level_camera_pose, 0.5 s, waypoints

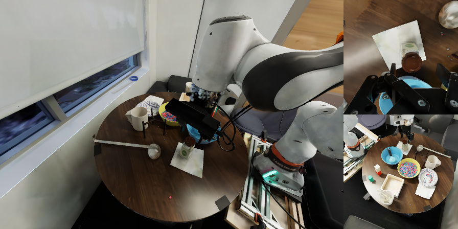R 112 337 276, 1 100 0, -78 1 63, 75. Camera 468, 8 65 76, 99 -12 0
R528584319501600500422501563075

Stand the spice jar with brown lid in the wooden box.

R529598319500600500421500561075
